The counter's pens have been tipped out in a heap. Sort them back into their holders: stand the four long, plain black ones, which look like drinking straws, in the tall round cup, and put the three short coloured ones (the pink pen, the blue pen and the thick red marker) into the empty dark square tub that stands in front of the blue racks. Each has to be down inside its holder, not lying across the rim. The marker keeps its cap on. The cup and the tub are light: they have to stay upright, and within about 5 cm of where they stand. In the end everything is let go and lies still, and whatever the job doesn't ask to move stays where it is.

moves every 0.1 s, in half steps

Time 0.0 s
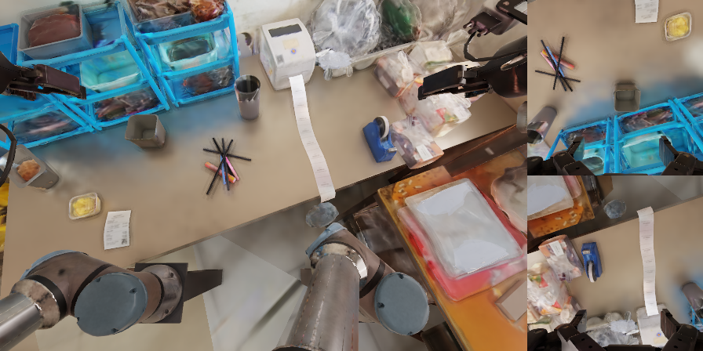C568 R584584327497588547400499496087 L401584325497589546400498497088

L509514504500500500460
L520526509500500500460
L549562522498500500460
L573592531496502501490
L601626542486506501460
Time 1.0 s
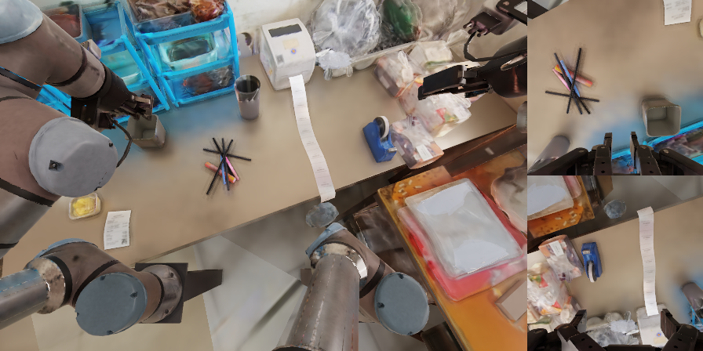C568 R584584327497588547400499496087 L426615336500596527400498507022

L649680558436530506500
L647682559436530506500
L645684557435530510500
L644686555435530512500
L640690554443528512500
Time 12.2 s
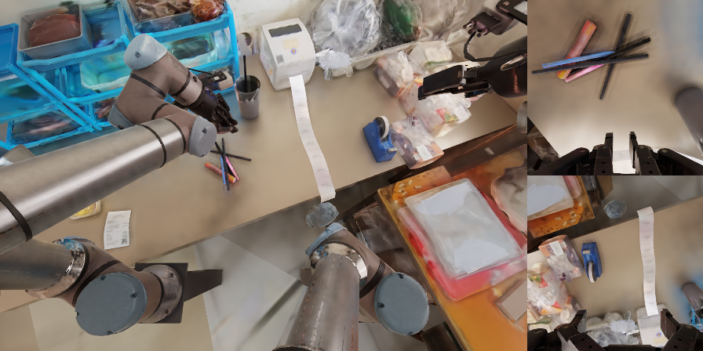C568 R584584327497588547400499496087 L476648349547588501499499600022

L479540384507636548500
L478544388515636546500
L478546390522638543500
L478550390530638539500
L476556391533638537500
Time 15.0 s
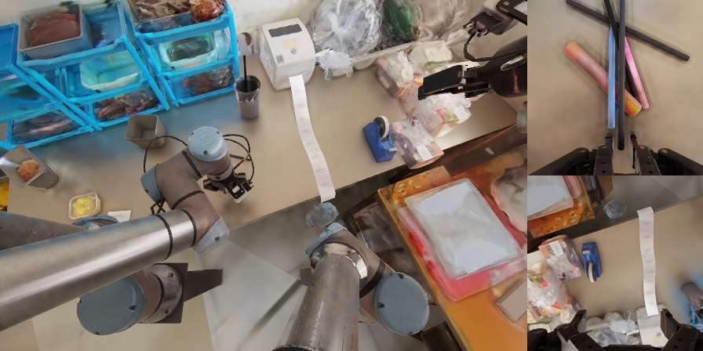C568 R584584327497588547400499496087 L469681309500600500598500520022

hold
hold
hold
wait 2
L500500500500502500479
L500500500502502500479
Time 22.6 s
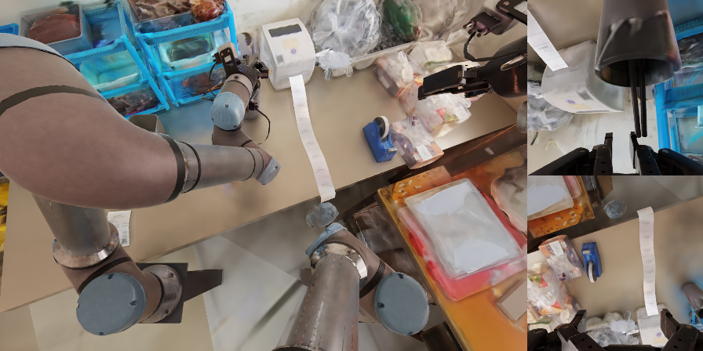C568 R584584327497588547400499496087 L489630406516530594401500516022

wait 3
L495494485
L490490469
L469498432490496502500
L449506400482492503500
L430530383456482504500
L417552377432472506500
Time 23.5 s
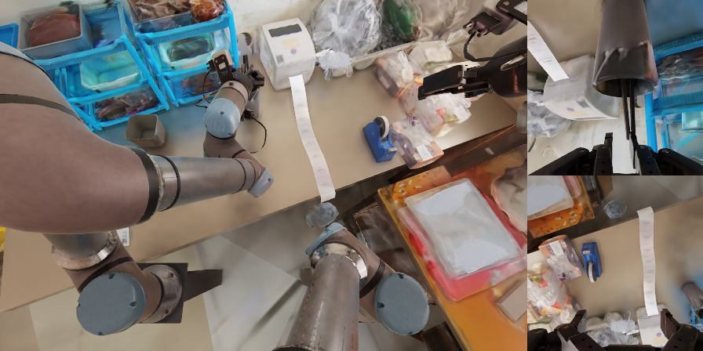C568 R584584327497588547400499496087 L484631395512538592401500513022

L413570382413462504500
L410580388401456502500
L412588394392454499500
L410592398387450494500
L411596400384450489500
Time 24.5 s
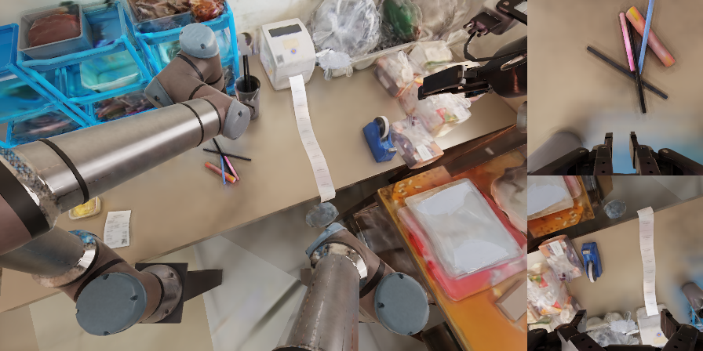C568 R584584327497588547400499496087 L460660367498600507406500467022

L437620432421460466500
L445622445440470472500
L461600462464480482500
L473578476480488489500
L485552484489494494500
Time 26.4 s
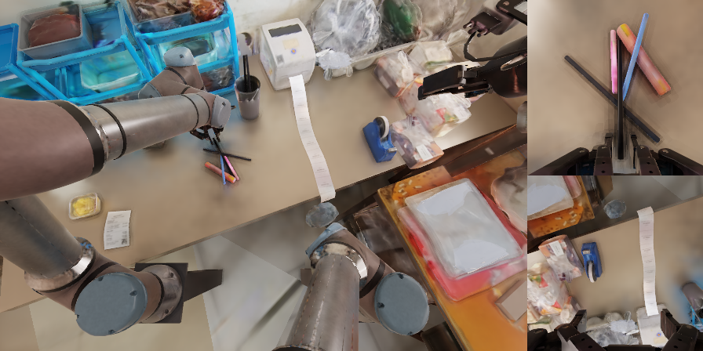C568 R584584327497588547400499496087 L452682358513597477412500453022

L500522500
L500514500
L500508500
L500504500
hold
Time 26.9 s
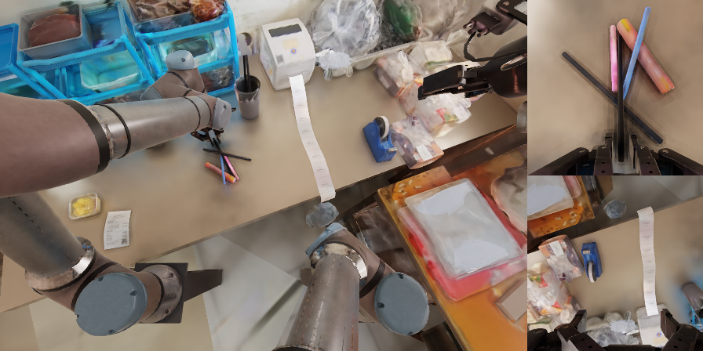C568 R584584327497588547400499496087 L452685358513597477412500453022

hold
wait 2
L502500500500498500478
L502500500500498500478
L502500500500498500478
hold
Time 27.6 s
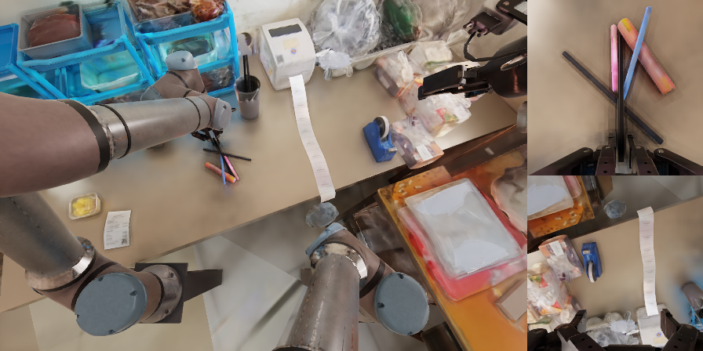C568 R584584327497588547400499496087 L452685358513597477412500452011

L500500500500500500486
L500500500500500500493
L500484500500500500493
L500468502500500500493
L505428503
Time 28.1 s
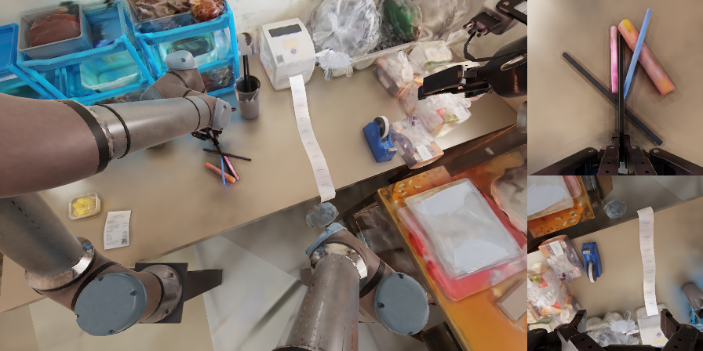C568 R584584327497588547400499496087 L452684358513597477412500452007

L508388509502502502493
L518348519511506506493
L527316528523512512493
L537304538542520519493
L545298547556526526493
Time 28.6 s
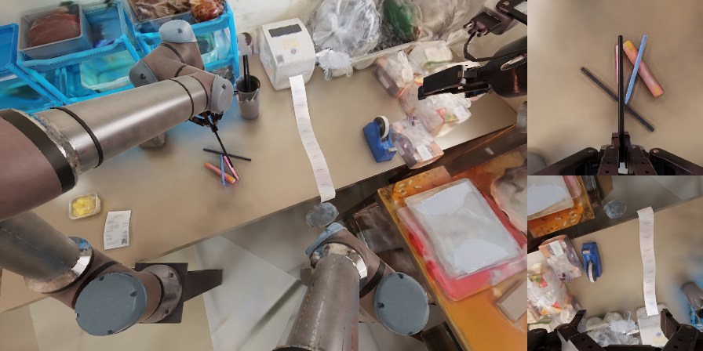C568 R584584327497588547400499496087 L455662361507599485410500456007

L553302557568530528493
L561306564577532531493
L569310575582532528493
L576314580586532525493
L581320587587532523493
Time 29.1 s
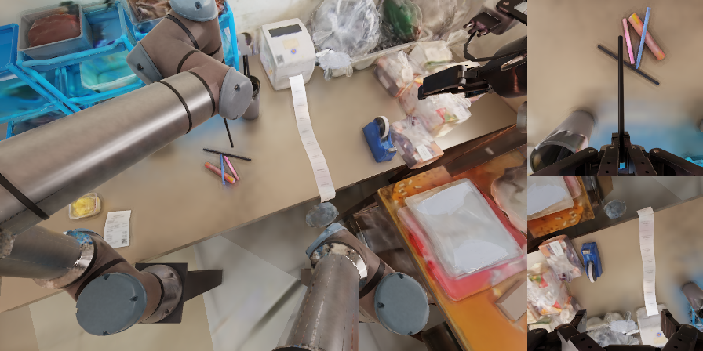C568 R584584327497588547400499496087 L464634371493597524404500471007

L586324592587534521493
L590332602582532517493
L591338609576528515493
L581362607559522510493
L570384605544516506493
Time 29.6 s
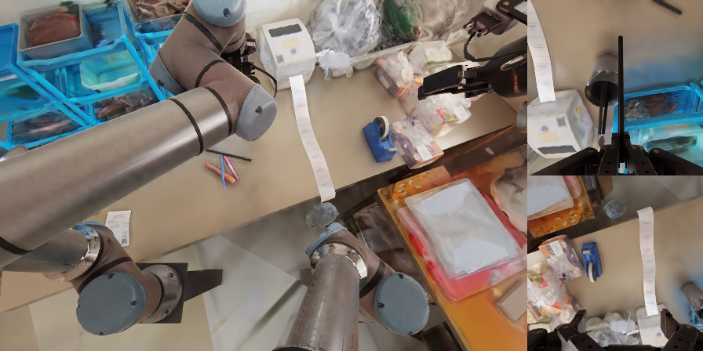C568 R584584327497588547400499496087 L477610387492579561401500487007

L548420585527510503493
L531448568516504501493
L516470544508502501493
L507482527
L503490516
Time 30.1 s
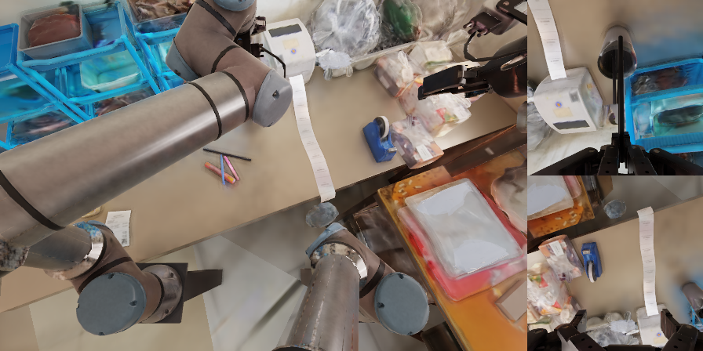C568 R584584327497588547400499496087 L483602396494573568400501490007

L499494508
L499496506
L499498504
L498498502
hold
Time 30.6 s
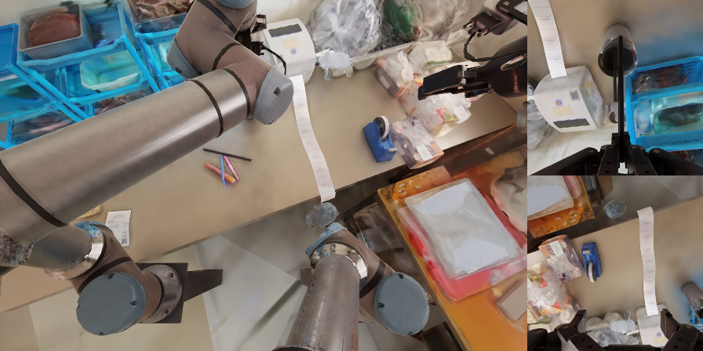C568 R584584327497588547400499496087 L483602397494573569400501490007

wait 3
L498500511
L496500521502500502493
L495514538517500503493
L493526552529500503493
L495564529543500504493
L496600503554500506493
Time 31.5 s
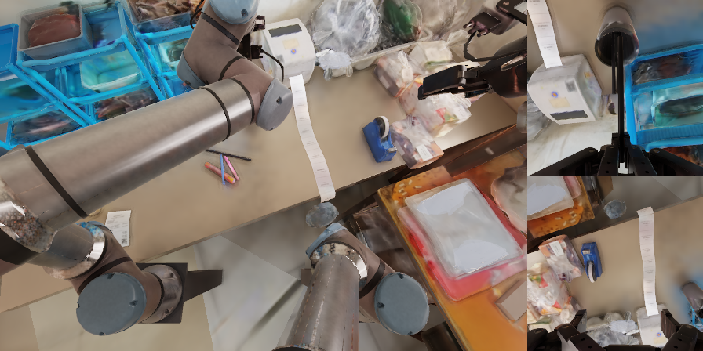C568 R584584327497588547400499496087 L482605402493565576400500490007

L499632486548500506493
L500654478537500503493
L498664480523500502493
L497670484513500502493
L498656490506500501493
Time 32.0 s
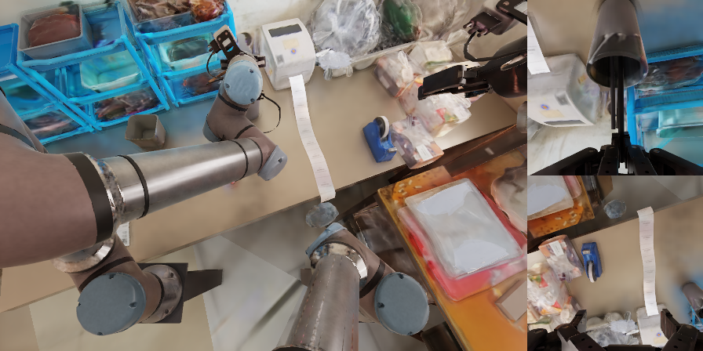C568 R584584327497588547400499496087 L482627400491550586400500490007

L499642492
L499612496
L499586496
L500560498500500500515
L502540498500502500515
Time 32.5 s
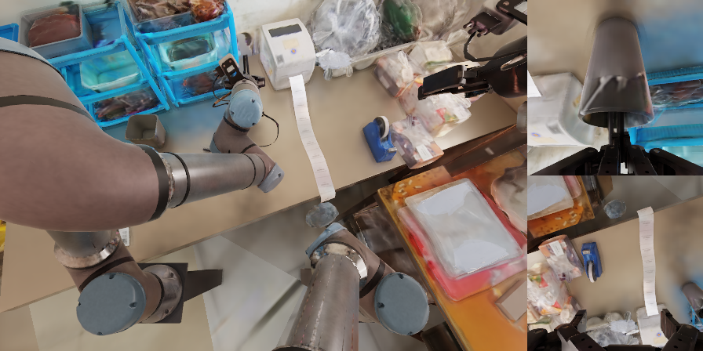C568 R584584327497588547400499496087 L482643400491549587400500490007

L502524498500502500515
L502514498500502500515
L502508498500500500512
L502506498
hold
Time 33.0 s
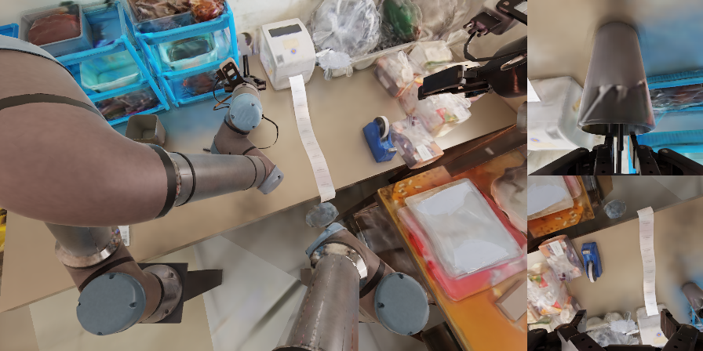C568 R584584327497588547400499496087 L482645400492549587400500491022

hold
hold
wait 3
L500490488
L499484474
L493468438496496499500
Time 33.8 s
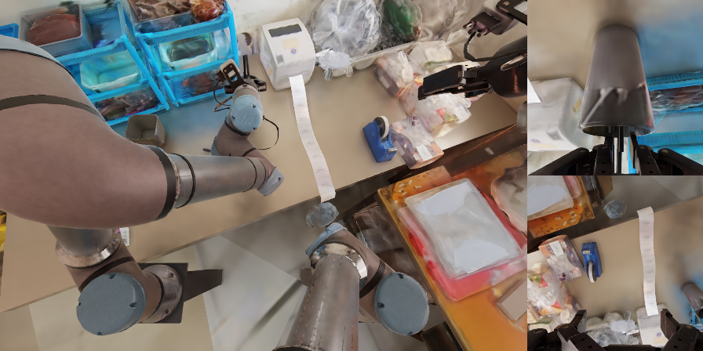C568 R584584327497588547400499496087 L482645398491549587400500490022

L487454407491492498500
L470456379473476495500
L469466398475476494500
L452472385460462491500
L436486386446448485500
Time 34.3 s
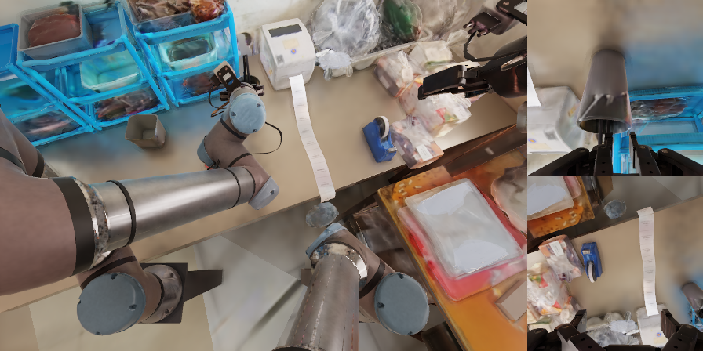C568 R584584327497588547400499496087 L478640383484560579402500480022

L424498382435436479500
L412512384428426471500
L402524388424420463500
L397538395425416455500
L399548403426416449500
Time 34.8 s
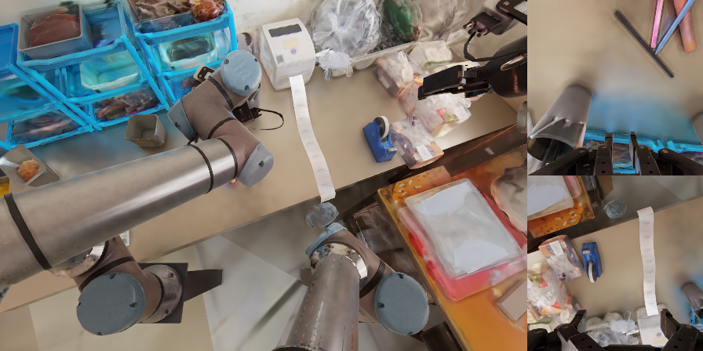C568 R584584327497588547400499496087 L466643367473586543416501445022

L403562412430416442500
L408572421436416437500
L417584434442416429500
L424596443448416426500
L433616453458420426500
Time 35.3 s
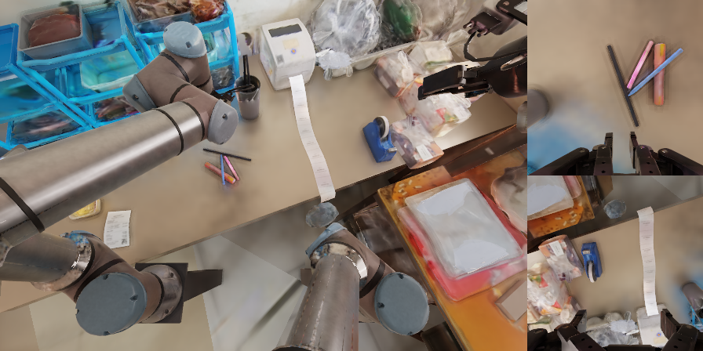C568 R584584327497588547400499496087 L452655356495600504448500415022

L438634461467426429500
L452634472477442443500
L464630480484458458500
L477604488491476475500
L486578492495486485500
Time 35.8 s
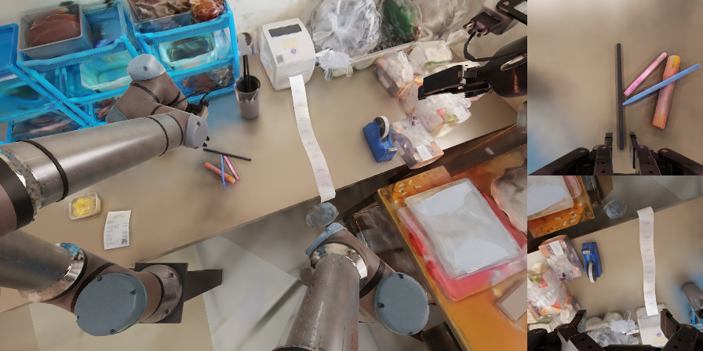C568 R584584327497588547400499496087 L445674352523597494474500403022

L493550495499494492500
L497528496
L498514498
L500506500
hold
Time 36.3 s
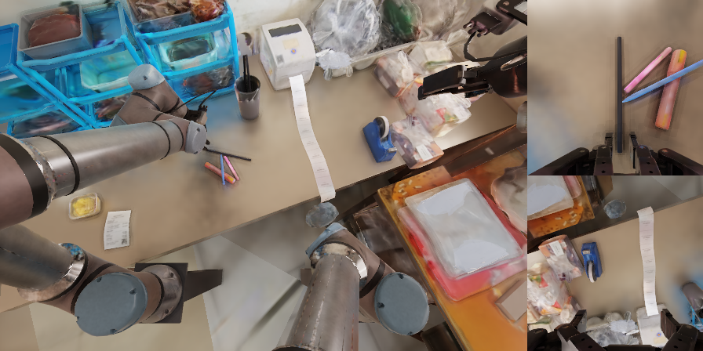C568 R584584327497588547400499496087 L444679351525597494476500403022

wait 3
L500514500
L500526500
L498538500
L498544500
L498536500
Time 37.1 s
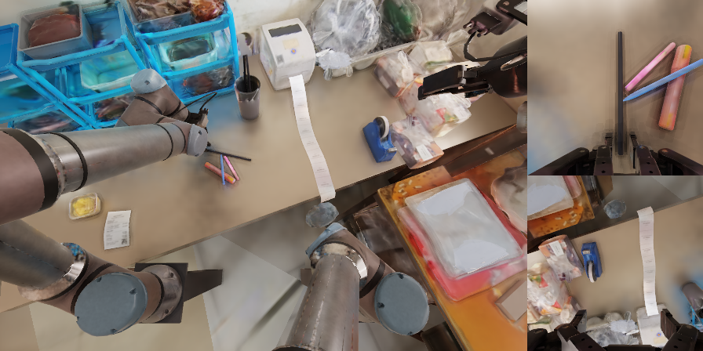C568 R584584327497588547400499496087 L444682351525597494476500403022

L500528500
L500516500
L500510500
L500504500
hold
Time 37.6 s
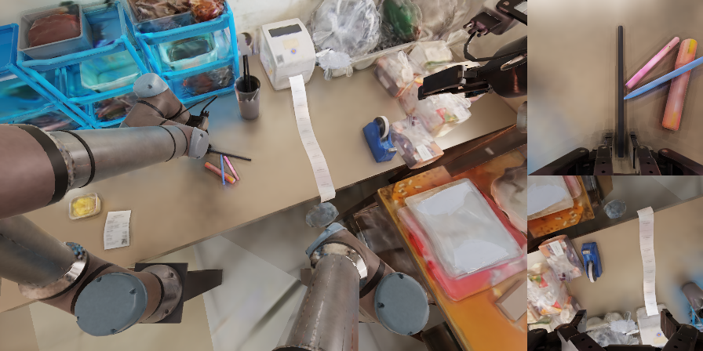C568 R584584327497588547400499496087 L444686351525597494476500403022

hold
L500500500
L500502500
hold
L500504500
hold
L500504500
hold
L500504500
L500504500
L500504500
L500500500
hold
L500498498
L500496498
L500494498
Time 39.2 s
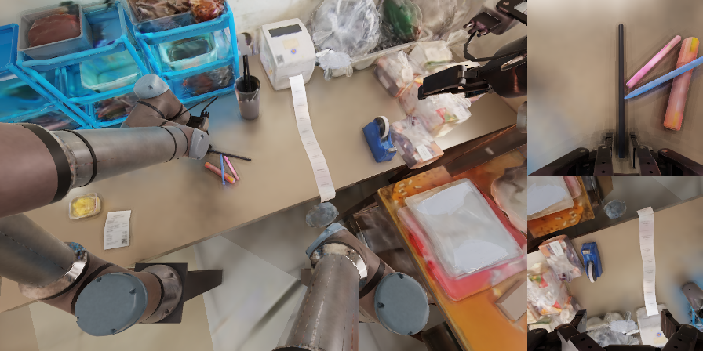C568 R584584327497588547400499496087 L444687351525597494476500403022

L500492498
L500492500
L500492502
L500494502
L500496502
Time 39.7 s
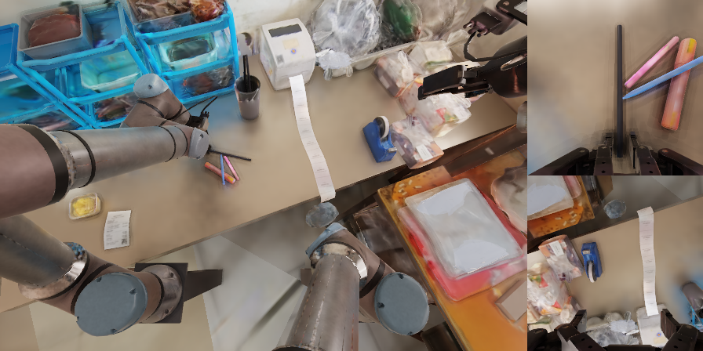C568 R584584327497588547400499496087 L444686351525597494476500403022

L500496502
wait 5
L500504500
L502504500
L502506500
L502506500
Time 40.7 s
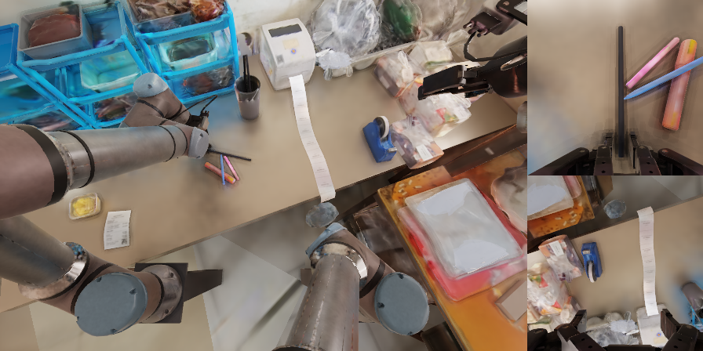C568 R584584327497588547400499496087 L444685351525597494476500403022

L500506498500500500478
L500506498498500500478
L500504498498500500478
L500504498
L500502498500500500486
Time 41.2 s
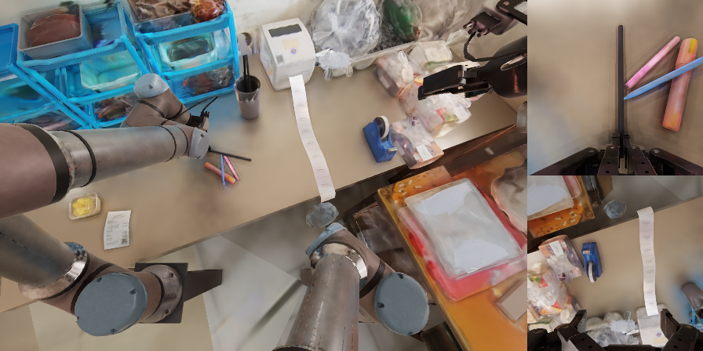C568 R584584327497588547400499496087 L444686351525597494476500403006

L500500500500500500494
L500500500500500500494
L500484500500500500494
L500468500
L505424503
L510384510502502502494
L524342522504514511494
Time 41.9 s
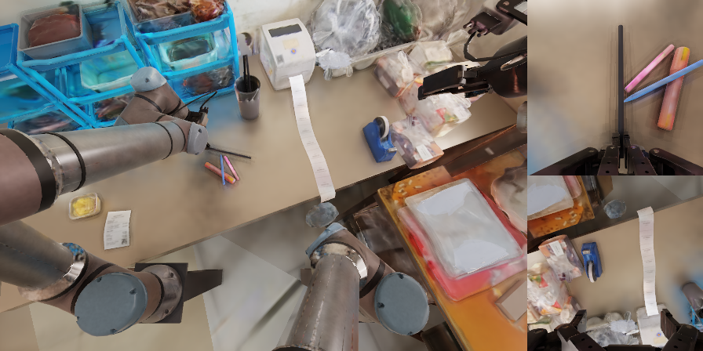C568 R584584327497588547400499496087 L444681351525597493476500403006

L534312530508526521494
L544302541515546536494
L551300548521560549494
L559308556531570557494
L566314563538576562494
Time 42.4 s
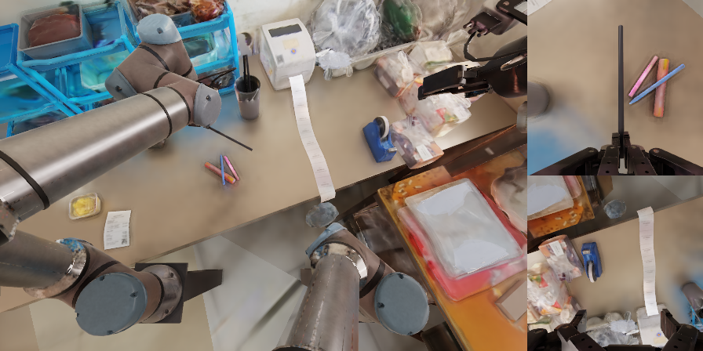C568 R584584327497588547400499496087 L451652358504600498453500411006

L574322570546580563494
L579326577552582562494
L586332584557582559494
L591336589563582554494
L597342596567582547494
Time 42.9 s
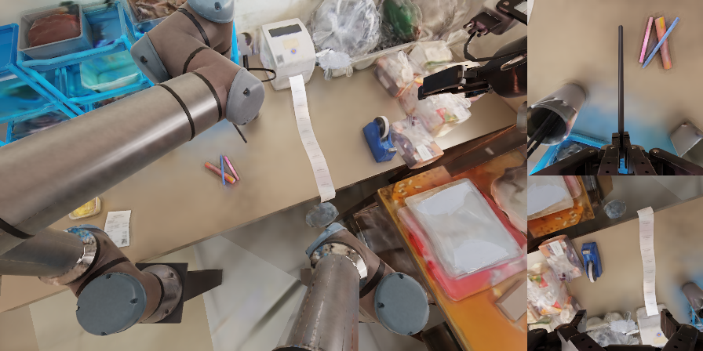C568 R584584327497588547400499496087 L463627370479593529421500439006

L600346602571582542494
L606350611569576534494
L607354617566570527494
L594372613552552519494
L581394609539538513494
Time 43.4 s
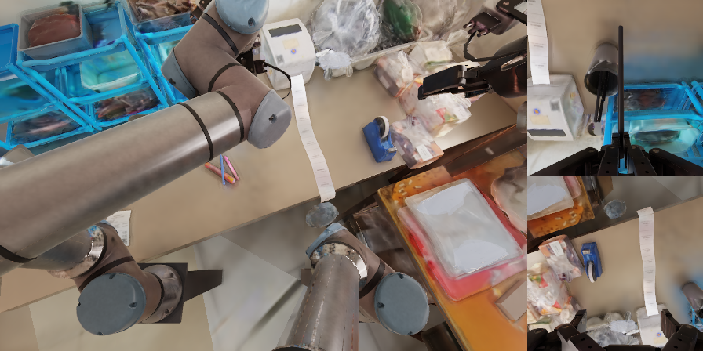C568 R584584327497588547400499496087 L478606387483574566403500474006

L557422589526522507494
L535448571515514503494
L519468547509506502494
L507482529
L503490516
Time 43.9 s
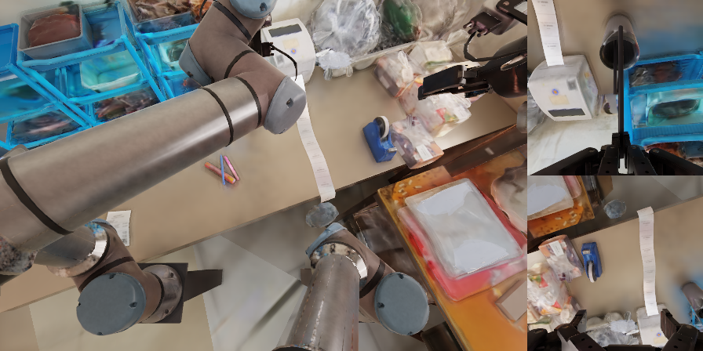C568 R584584327497588547400499496087 L484599396486567573402500482006

L501494508
L501496504
L500496502
L498496502
hold
hold
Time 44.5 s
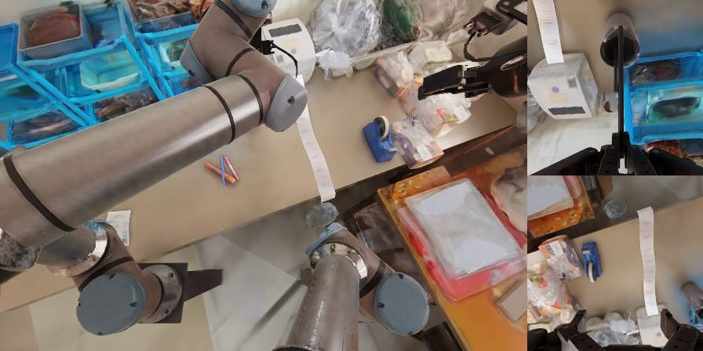C568 R584584327497588547400499496087 L484598397486567573402500481006

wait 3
L500500510
L498500521
L496514533516500501494
L495530542531502504494
L499566516546502508494
L502600487555500510494
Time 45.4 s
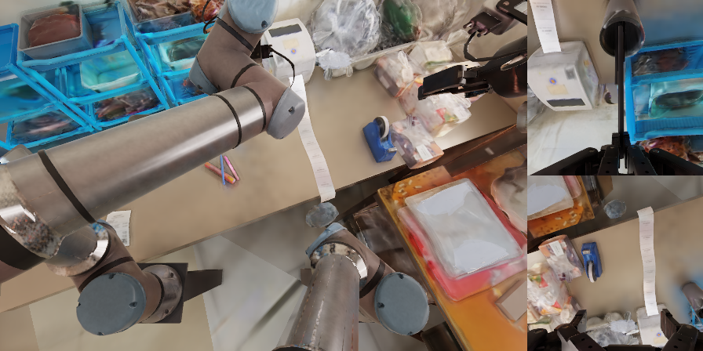C568 R584584327497588547400499496087 L484601402486558580402501482006

L505632473548500509494
L502652467538500507494
L499666474523500506494
L499672482513500504494
L498658488507500503494
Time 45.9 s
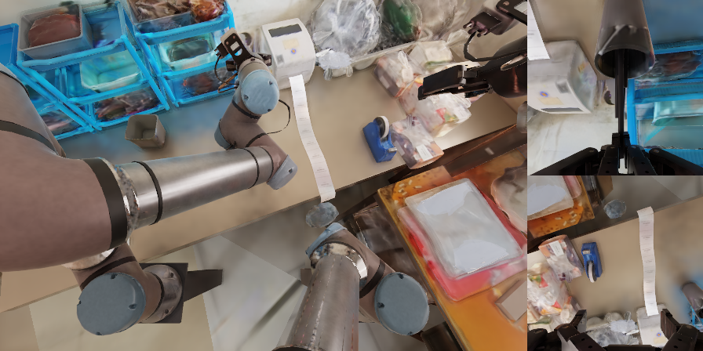C568 R584584327497588547400499496087 L485623399484542589402500482006

L499642492
L499612494
L499588496
L500560498500500500516
L500540498500500500516
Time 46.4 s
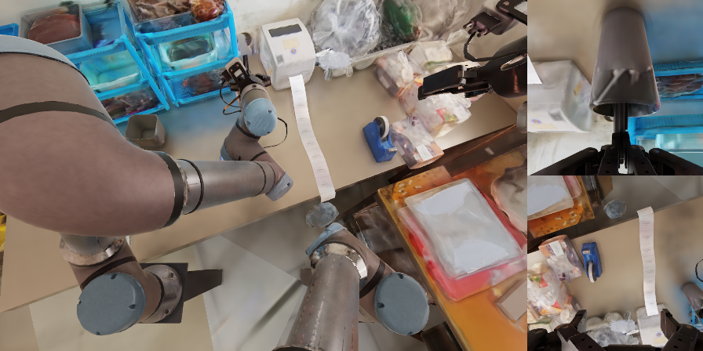C568 R584584327497588547400499496087 L484639398484541590402500482006

L500526498500500500516
L500516498500500500516
L500510498500500500513
L500506498
L500504498
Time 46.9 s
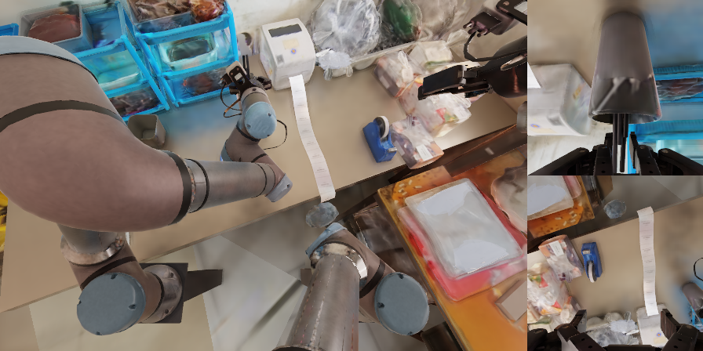C568 R584584327497588547400499496087 L484641398484541590402500482022

hold
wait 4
L501494486
L503488471
L500486431494510499500
L493482398489520498500
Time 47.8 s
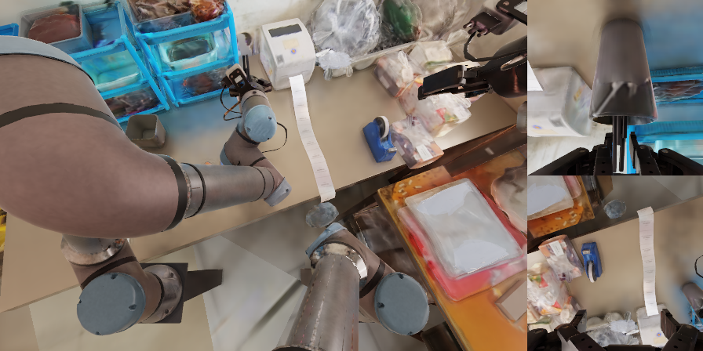C568 R584584327497588547400499496087 L484641394485541590401500483022

L490492376478550500495
L485502362465576500495
L482512369456600504495
L482516377449616509490
L481518387448624516500
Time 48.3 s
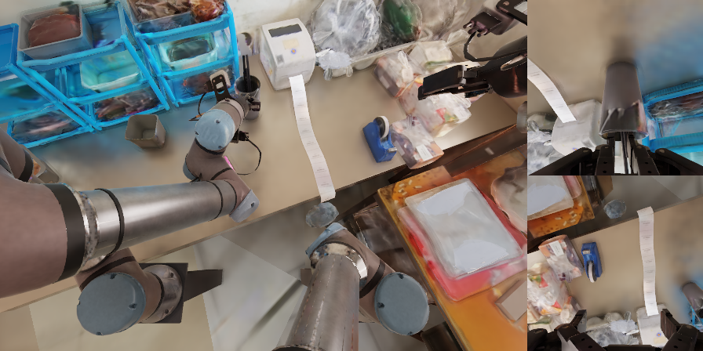C568 R584584327497588547400499496087 L482642376517559579403499522017

L482518391449628522500
L479518396452630527500
L477518398455630533504
L476518403460630538505
L475518405465630541505
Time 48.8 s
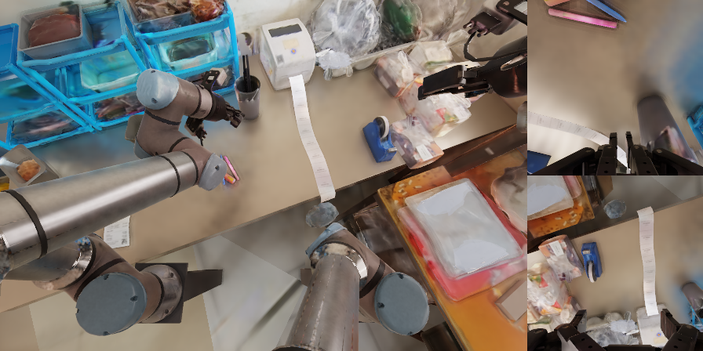C568 R584584327497588547400499496087 L479647361545581537439498579013

L471520408472628546505
L469522410479628551500
L468524412487628553500
L468526414494630556500
L468528416504630556500
